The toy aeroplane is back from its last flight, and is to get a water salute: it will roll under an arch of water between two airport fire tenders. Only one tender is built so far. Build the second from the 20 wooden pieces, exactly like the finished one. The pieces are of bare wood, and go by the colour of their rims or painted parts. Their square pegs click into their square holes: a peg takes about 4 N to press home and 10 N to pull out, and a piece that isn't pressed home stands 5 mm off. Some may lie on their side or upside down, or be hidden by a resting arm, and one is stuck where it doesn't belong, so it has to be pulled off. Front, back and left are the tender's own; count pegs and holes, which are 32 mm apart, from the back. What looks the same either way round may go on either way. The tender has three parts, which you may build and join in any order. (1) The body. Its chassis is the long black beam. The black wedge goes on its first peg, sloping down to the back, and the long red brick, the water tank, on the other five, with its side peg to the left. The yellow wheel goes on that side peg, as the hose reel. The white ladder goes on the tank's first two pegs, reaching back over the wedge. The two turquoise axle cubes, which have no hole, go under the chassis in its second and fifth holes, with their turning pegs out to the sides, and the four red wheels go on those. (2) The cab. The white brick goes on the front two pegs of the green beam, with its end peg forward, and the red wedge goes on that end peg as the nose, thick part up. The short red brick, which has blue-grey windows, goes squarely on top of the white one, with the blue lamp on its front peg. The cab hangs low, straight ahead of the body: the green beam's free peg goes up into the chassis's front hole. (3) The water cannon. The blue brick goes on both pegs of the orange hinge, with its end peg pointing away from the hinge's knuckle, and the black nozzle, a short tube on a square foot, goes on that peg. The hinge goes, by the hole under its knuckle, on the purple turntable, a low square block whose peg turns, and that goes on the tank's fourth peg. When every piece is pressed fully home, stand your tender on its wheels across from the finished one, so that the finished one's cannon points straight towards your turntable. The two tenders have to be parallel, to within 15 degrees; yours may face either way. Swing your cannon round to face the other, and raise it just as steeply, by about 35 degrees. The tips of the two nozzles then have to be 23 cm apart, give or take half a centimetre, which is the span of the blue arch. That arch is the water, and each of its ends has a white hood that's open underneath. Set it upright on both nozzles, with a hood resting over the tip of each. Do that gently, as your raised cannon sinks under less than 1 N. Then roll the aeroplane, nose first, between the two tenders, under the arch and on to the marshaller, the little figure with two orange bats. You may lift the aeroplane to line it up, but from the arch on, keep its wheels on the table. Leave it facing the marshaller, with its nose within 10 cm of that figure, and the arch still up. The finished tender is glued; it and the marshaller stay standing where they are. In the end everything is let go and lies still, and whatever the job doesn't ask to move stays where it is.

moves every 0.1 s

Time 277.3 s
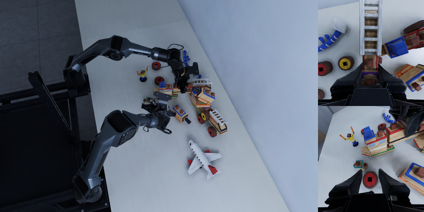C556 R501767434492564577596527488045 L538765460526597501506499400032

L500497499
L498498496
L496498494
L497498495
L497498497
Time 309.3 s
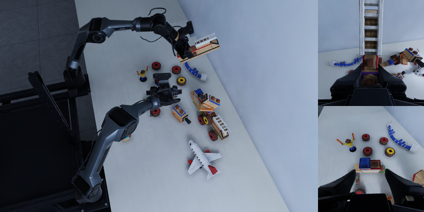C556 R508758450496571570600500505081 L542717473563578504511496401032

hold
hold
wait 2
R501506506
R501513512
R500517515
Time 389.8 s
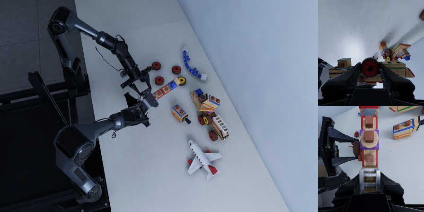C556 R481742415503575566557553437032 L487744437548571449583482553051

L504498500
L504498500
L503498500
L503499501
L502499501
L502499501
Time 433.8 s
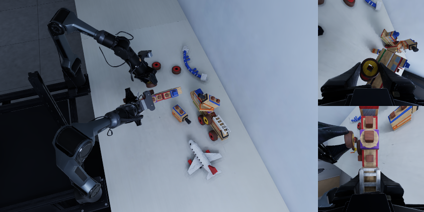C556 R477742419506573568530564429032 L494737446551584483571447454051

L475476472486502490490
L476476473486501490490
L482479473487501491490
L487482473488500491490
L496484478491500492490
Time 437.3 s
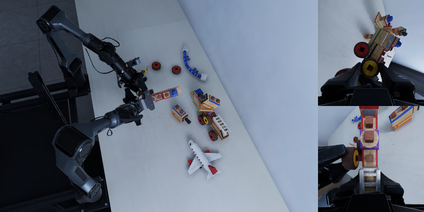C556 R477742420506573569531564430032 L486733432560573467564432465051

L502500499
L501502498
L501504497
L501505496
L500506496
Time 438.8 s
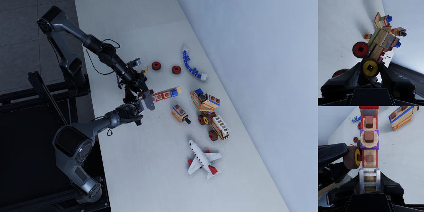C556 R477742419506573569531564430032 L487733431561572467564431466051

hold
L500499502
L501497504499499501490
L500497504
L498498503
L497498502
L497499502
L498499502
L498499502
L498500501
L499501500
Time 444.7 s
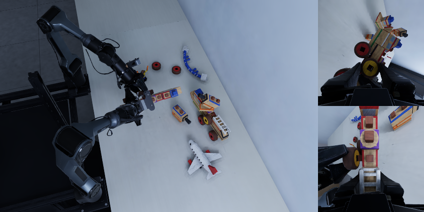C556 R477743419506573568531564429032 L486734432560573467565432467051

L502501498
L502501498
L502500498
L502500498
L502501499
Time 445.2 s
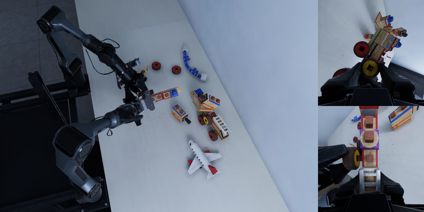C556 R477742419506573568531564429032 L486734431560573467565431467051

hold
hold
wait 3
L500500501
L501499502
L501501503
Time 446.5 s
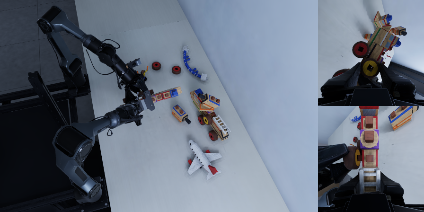C556 R477742419506573568531564429032 L486734431561572467563431465051

L499502502
L499502501
L499502500
L499502500
L499502500
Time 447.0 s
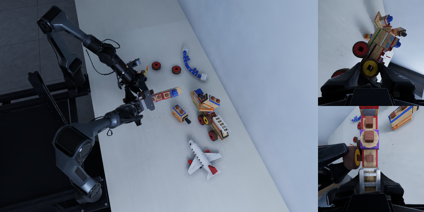C556 R477742419506573568531564429032 L486734431561572467564431468051

L499502501
L499502501
L499502500
L499502500
L499502500
hold
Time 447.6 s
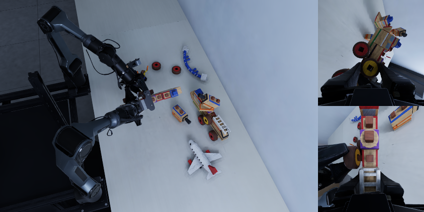C556 R477742419506573568531564429032 L486734431561572467564431467051

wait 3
L500498502
L501495503
L500496502
L498496501
L498496500
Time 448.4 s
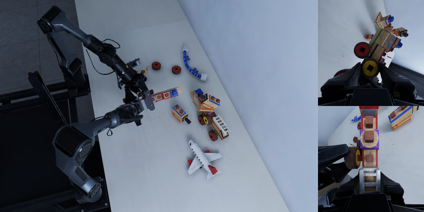C556 R477742419506573568531564429032 L486735432560573468565432466051

L498496500
L498496500
L498495499
L499496498
L500496497
L501497498
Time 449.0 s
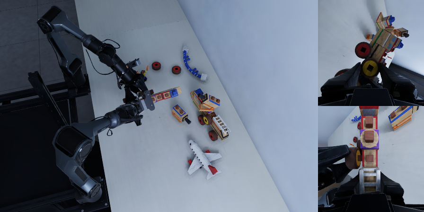C556 R477742419506573568531564429032 L486735432560573468566432467051

L501497497
L501497497
L501497497
L501497497
L501497497
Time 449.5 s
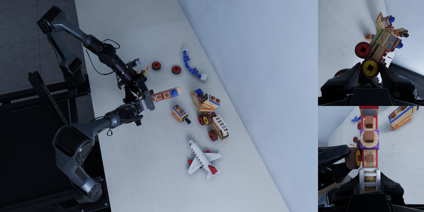C556 R477742419506573568531564429032 L486735432560573468566432467051

L501497498
L501498499
L501498499
L501498499
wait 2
L500498502
L500496505
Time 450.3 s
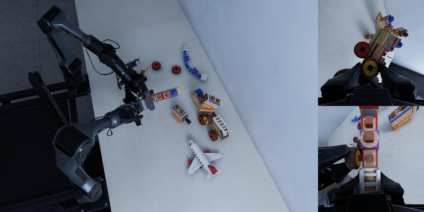C556 R477742419506573568531564429032 L486734431560573468564431466051

L500495507
L499495507
L499497506
L499499504
L499500501
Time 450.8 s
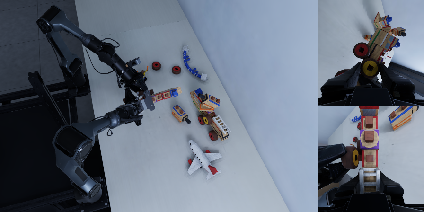C556 R477742419506573568531564429032 L486733432561572467563431465051

L499500499
hold
hold
hold
hold
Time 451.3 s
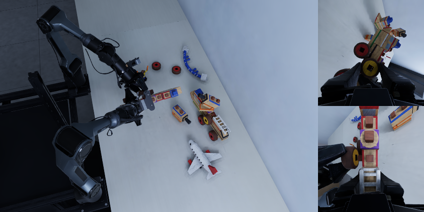C556 R477742419506573568531564429032 L486733432561572467564431467051

hold
hold
hold
hold
hold
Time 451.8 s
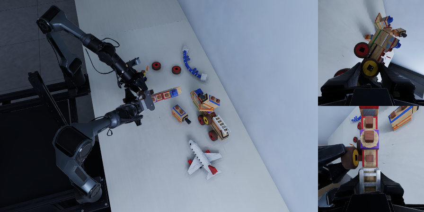C556 R477742419506573568531564429032 L486733432561573467565431467051

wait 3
L500501498500501500490
L499501497500502500490
L500502496
L500503496
L501504496
L502504495
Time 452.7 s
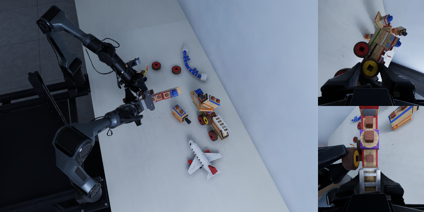C556 R477742419506573568531564429032 L486733431560573467564431465051

L502504496
L502502497
L502501498
L502501498
L502501498
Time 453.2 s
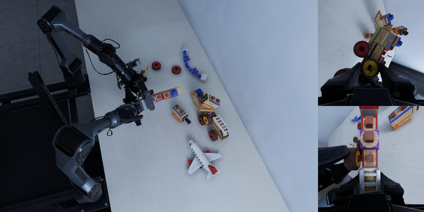C556 R477742419506573568531564429032 L486734431560573467564431465051

L501501498
L501502498
L500501499
hold
hold
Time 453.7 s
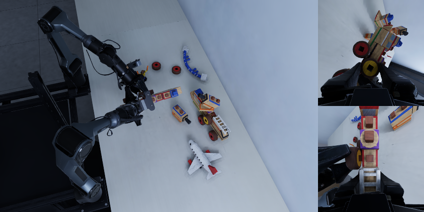C556 R477742419506573568531564429032 L486735430560573467564431466051

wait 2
R498497502501499500490 L499504496501501501490
R497494504 L499507493
R496490506503498499490 L497509492501502502490
R496485509504498498490 L496510492501503502490
R496483510504497497490 L495511492502503503490
R495481511505497497490 L493511492502503503490
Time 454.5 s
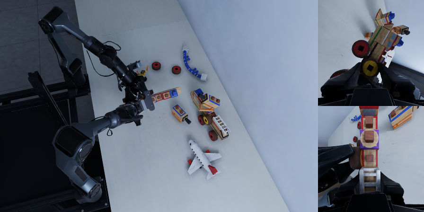C556 R476742419506573568530564429032 L487736429560573466565432466051

R495482511505496497490 L493511493501503503490
R496482510505497496490 L494510493502503503490
R496482510505497496490 L494509494502503503490
R496483510504497497490 L493510494502503503490
R496483510504497497490 L493510494502503503490
R496482510505497497490 L494510494502503503490
R499489506503498498490 L496504498502502501490
R501496502501500499490 L498499503501501500490
R502499500500500499490 L499496504501501499490
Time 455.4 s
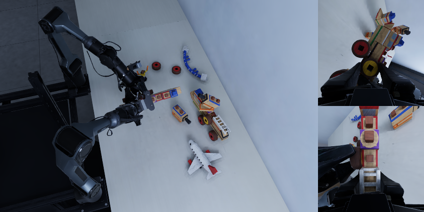C556 R476742419506573568530564429032 L487736429559573466565432466051

R504502498499501500490 L500493506501501498490
R503502498 L500494506
R503501498 L500495506
R503502498 L500495505
R503502498 L500495505
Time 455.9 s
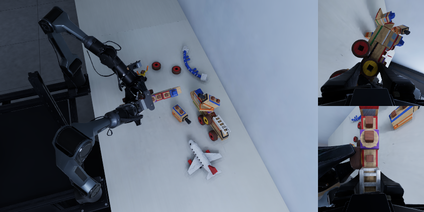C556 R476742420506573569530564430032 L487736429559573466565431466051

R503502498 L500495505
R503502498 L500495505
R502502498 L500496505
R502503498 L500497504
R501504497 L500498503
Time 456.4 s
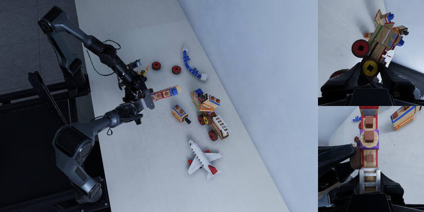C556 R476741420506572569531564430032 L487735430560572466564431466051

R501504497
R501504497
R501504497
R501503497
R501503497
R501503497
R501503498
R501503498
R501503498
R501503498
R501503498
R501503498
R501502498
R501502498
R501502498
R501502498
R501502499
R501502499
R501502499
R501502499
R501502499 L500501500
R501502499 L500501499500500501490
R501502499 L500501500500500501519
R501502499 L500501500500500501519
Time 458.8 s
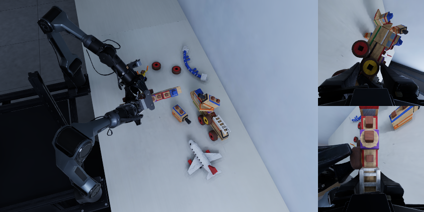C556 R476742420506572569530564430032 L486734430560572466563431464057

L501501500499499501512
R496493507502496496490 L502504499497496503500
R495488510503495495490 L502504500497496503500
R496489509503495496490 L502504499497497502500
R497490507503497497490 L502504499
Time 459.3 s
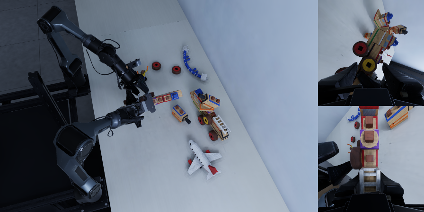C556 R477745418506574567528563428032 L486734430560572466563431464069

R499492504502499498490 L502503499
R499495502 L498497502
R500497501 L494491504
L489484517504501499500
L485479529509502499500
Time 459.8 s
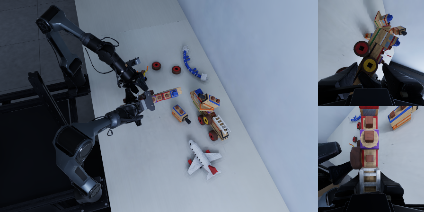C556 R477743419506573568530564429032 L485732433559573467564432464069

L495490553521506499500
L507501571531510500500
R498498501499494495490 L516511581536514502500
R495496503498488489490 L518516583537516506500
R494498502495479480490 L518525582533518510500
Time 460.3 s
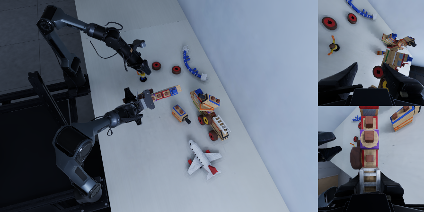C556 R476742420506573568538562431032 L489733463554584491559455433069

R494501500493472473490 L518529580530518513500
R495503497491468468490 L517536577524518515500
R496504497491466466490 L515540574521518517500
R497503497491466466490 L512546569516518516500
R499502498491466466490 L509549564512517516500
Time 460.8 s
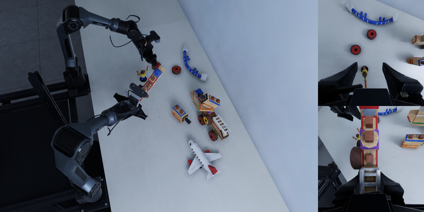C556 R474743418508577563584529455032 L496750494534594506546489412069

R500501499491466466490 L506548554509515513500
R501500499491466466490 L504545544506512511500
R502500500492466466490 L504536529504509507500
R502499500492466467490 L506529519502506504500
R502498501492467467490 L506518510502504501500
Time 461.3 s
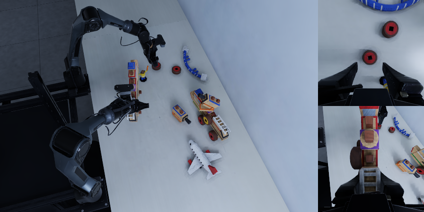C556 R474744418512580559599488497032 L497767508522597507535499406069

R502498501492467467490 L506511505
R502497502492467468490 L504504502
R502496503491467468490 L504500501
R502496503491467468490 L503499501
R502495503492468468490 L502499501
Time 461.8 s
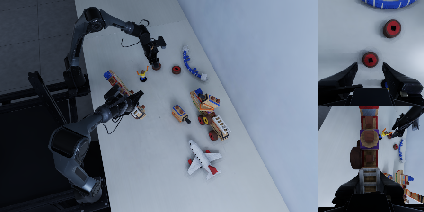C556 R475743418519580556568448552032 L498770509521597508534500406069

R502495504492468469490 L502498501
R502495504492469470490 L502498501
R502495504493473474490 L502498500
R502495504494477477490 L501499500
R502496504496483483490
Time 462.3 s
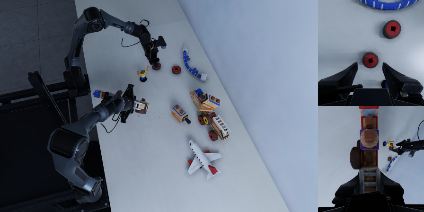C556 R475741419524579557518439577032 L499770509522597508533500406069

R502496504497488487490
R502497503499494493490
R501499502500498497490
hold
hold
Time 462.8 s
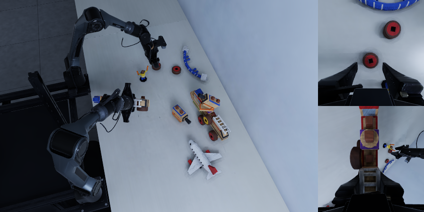C556 R475740420526578557505440580032 L499770509522597508533500406069

hold
hold
hold
hold
hold
hold
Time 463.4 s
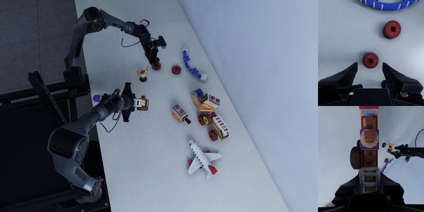C556 R476740420526577558506439579032 L499770509522597508533500406069

hold
hold
hold
L503507500
L505515499500499499500
L506521500
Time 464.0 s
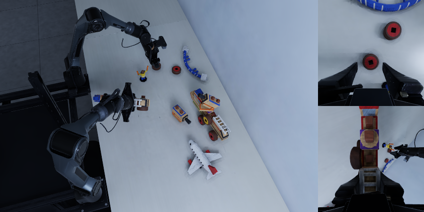C556 R476740420526577558506439579032 L500771510524597509533501406069

L506524500
L503521499
L502516498
L501510498
L501506498
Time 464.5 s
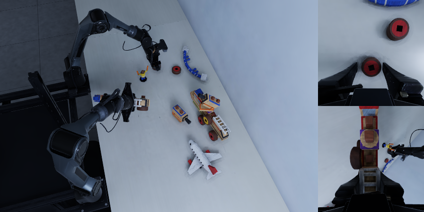C556 R476740420526577558506439579032 L501777511523597509534501406069

L501505497
L500504497
L500504497499500501474
L500504497499500501474
L500504498499501501486
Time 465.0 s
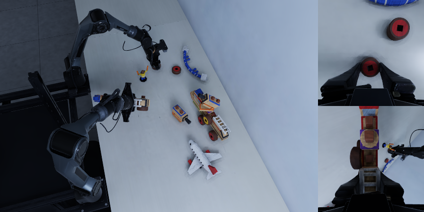C556 R475740420526577558506439579032 L501777511523597509534501406051

L501503498499500501492
L501503498499500501492
L500503498499500501492
L499503498
L499503498
L500502498
L500502498
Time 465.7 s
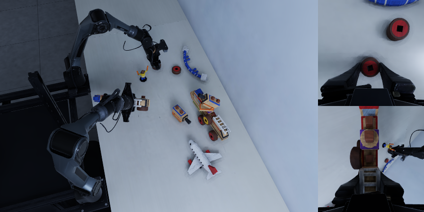C556 R475740420526577558506439579032 L501777511523597509533501406051

L499502498
L499502498
L499502498
L499502499
L499502499
L499502499
L499502499
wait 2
L499494501
L500487503
L501469499499498497490
L503450496498496494490
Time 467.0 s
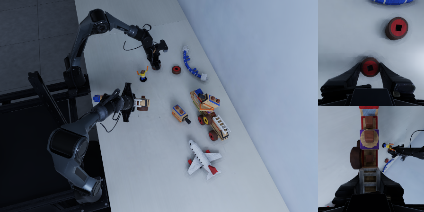C556 R475740420526577558506439579032 L501775509522597507534499406051

L505427487495493489490
L505410480493491484490
L496409468488491484490
L487414458484491486490
L472432446479492492490
